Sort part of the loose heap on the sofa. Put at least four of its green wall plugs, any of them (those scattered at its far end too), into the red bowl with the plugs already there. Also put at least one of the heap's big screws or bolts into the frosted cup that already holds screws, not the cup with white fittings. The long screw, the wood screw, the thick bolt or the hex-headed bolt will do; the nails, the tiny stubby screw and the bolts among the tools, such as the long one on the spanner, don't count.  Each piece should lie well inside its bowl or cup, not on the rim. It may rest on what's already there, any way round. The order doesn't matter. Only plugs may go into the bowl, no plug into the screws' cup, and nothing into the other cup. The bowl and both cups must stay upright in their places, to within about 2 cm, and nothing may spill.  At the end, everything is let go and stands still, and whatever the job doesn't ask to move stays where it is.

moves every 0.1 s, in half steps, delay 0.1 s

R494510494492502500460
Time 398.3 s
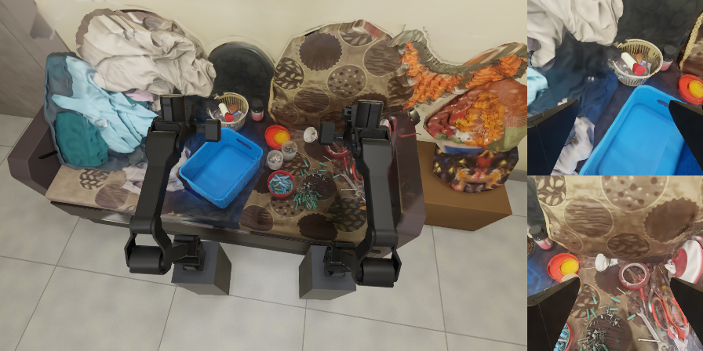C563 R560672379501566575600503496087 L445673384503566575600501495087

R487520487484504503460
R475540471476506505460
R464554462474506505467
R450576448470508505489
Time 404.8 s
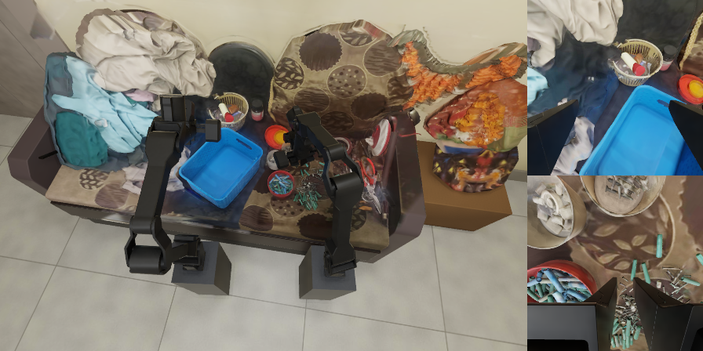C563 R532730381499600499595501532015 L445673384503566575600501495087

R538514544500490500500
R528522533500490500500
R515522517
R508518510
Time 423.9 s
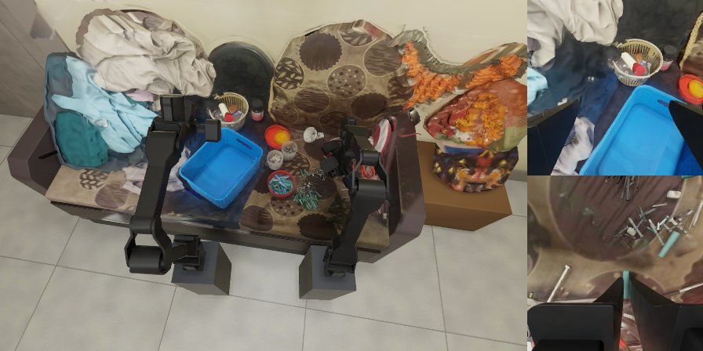C563 R566735375500600499457501590004 L445674384503566575600501495087

R421454474500510502496
R398480469500512502496
R394492467500512502496
R394500465498512502496
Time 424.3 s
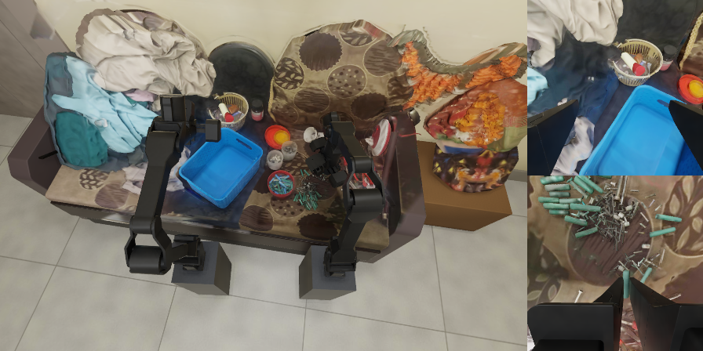C563 R550727370501600499463501593004 L445674384503566575600501495087

R392500469500512502496
R394500467500512502496
R396498467500512502496
R409500470498512502496
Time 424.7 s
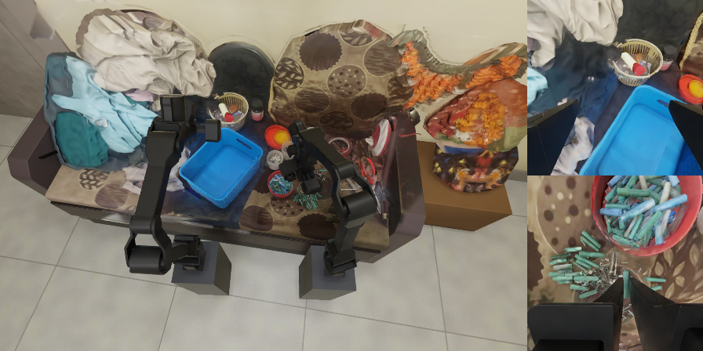C563 R529727363501600499471501596004 L445674384503566575600501495087

R421502476500512502496
R441512483500510502496
R451520486500508502496
R474522493
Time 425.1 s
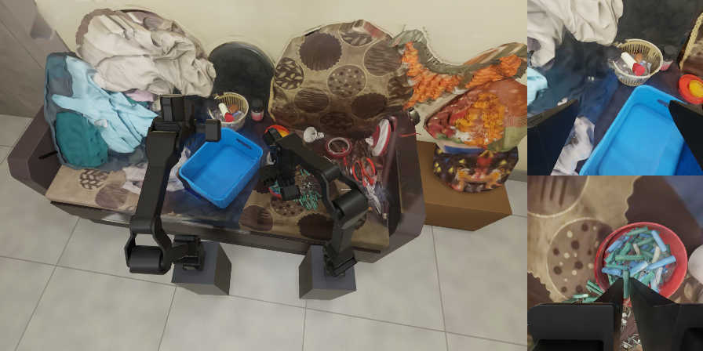C563 R514729359500600500478500598004 L445674384503566575600501495087

R490520496
R498510500
hold
hold
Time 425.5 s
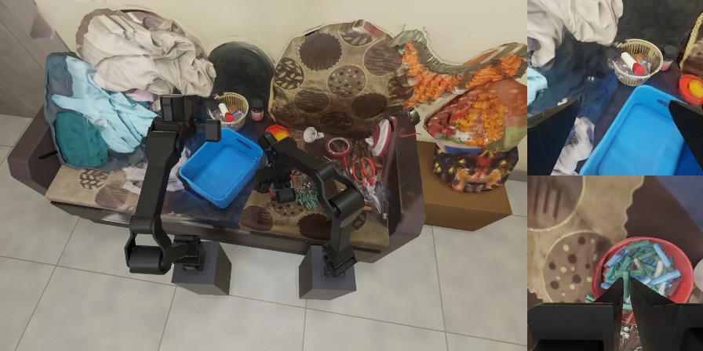C563 R512732358500600500480500598004 L445674384503566575600501495087

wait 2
R500500500498500500514
R502498500500502500513
R504488502500500500512
R508482502
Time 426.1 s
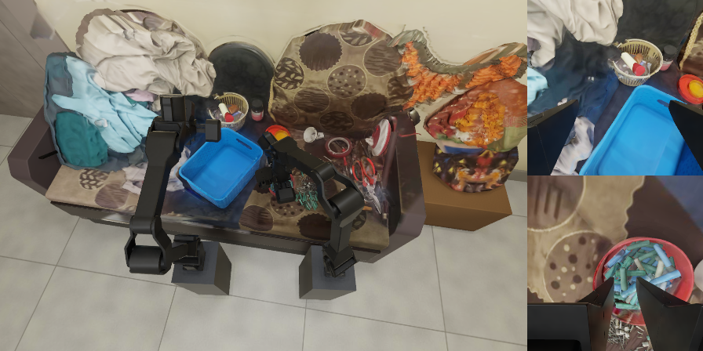C563 R512731358500600499480501598018 L445674384503566575600501495087

R536480506500500504500
R563484511498500508500
R577496513496500510500
R575504515499500512500
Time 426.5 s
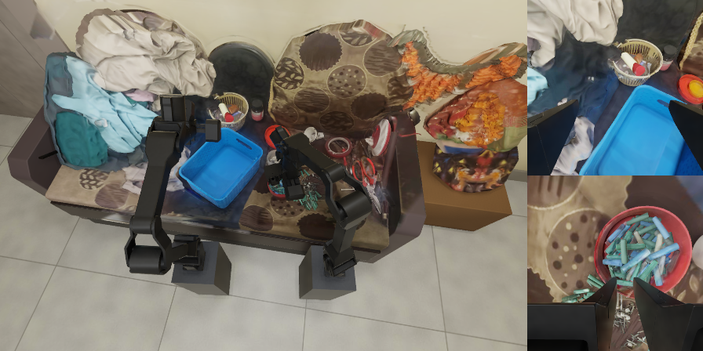C563 R521728360496600498480501598016 L445674384503566575600501495087

R558516509498498510500
R544522508498498510500
R522522503498498508500
R510520500
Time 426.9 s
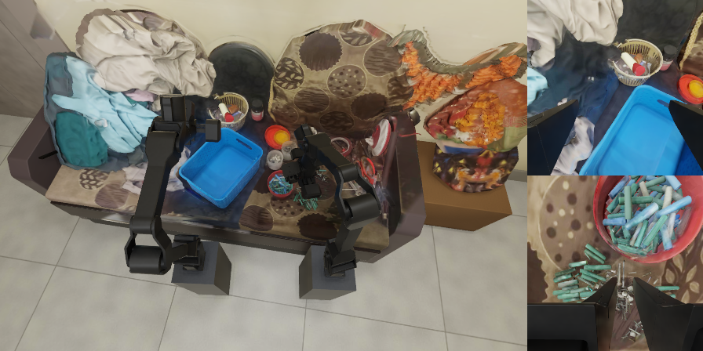C563 R531731361489599497480500598016 L445674384503566575600501495087

R502510500
hold
hold
hold
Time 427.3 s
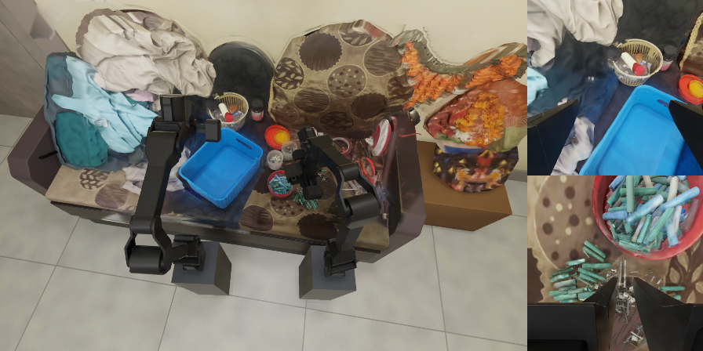C563 R532733361487599497479500598016 L445674384503566575600501495087

R496510500498500504500
R490520500498500508500
R488528499496500510500
R490530498496500508500
R492526498498500506500
